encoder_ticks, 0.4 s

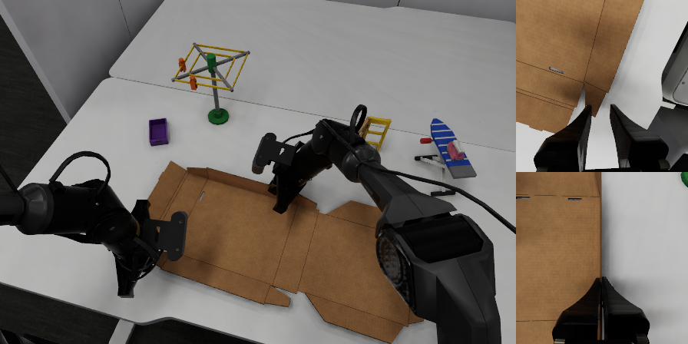R joints 27 139 -108 26 52 -71, 431 14 40, 5 44 -89, 100 -7 2, 2. L joints -29 90 -34 8 33 39, 215 204 51, 12 2 -99, -97 -22 -12, 26. Camera 5 -61 689, 57 15 -81, 25 -97 0
2357,3631,815,2346,2639,1238,2,1722,3070,1664,2139,2422,2490,26

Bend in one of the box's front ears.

2357,3632,814,2350,2644,1237,0,1750,3032,1696,2146,2424,2566,26
